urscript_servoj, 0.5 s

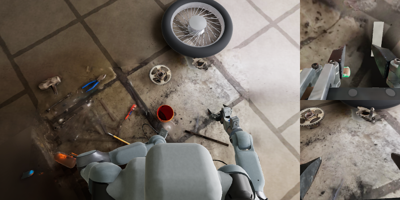R joints -94 57 39 105 25 -20 -16, 421 -331 237, 78 22 -59, 27 -96 1, 101. L joints 51 -62 43 -105 -91 43 -71, 205 16 98, 12 -7 -99, -46 -89 1, 40. Camera 57 59 1498, 31 1 -95, 1 -100 -1
servoj([-1.6372, 0.9953, 0.6790, 1.8391, 0.4331, -0.3503, -0.2778]) # right
rq_move(0) # right
servoj([0.8829, -1.0742, 0.7448, -1.8401, -1.5827, 0.7519, -1.2400]) # left
rq_move(153) # left

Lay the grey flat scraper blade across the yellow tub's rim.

servoj([0.7702, -1.1756, 0.8968, -1.7138, -1.7227, 0.6781, -1.2856]) # left
rq_move(155) # left
